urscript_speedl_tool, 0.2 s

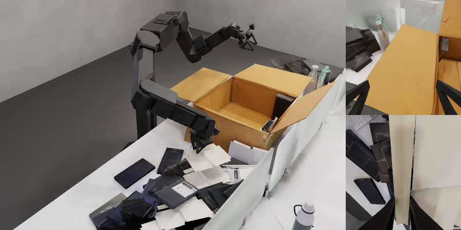R 112 1057 1254, -21 98 2, 57 14 -81, 21. L 503 862 2024, 78 53 -32, -39 1 -92, 99. Base. Camera 1249, 0 56 83, 100 0 0

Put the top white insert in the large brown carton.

speedl(in_tool([0.126, -0.156, -0.149, -0.40, 0.29, -0.17]), a=5) # right
rq_move(214) # right
speedl(in_tool([0.000, 0.000, 0.000, 0.00, 0.00, 0.00]), a=5) # left
rq_move(2) # left
set_base([0.000, 0.000, 0.00])
